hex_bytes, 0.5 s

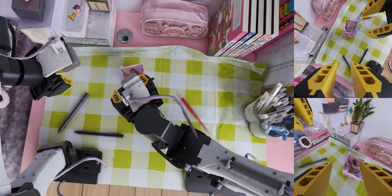R -51 622 164, -52 37 77, 81 -6 58, 59. L -204 575 180, 45 87 21, 44 -1 -90, 29. Camera 801, 0 98 21, 100 0 0

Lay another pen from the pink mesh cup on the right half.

7B97E58288008008005CC800800800800800800AE8
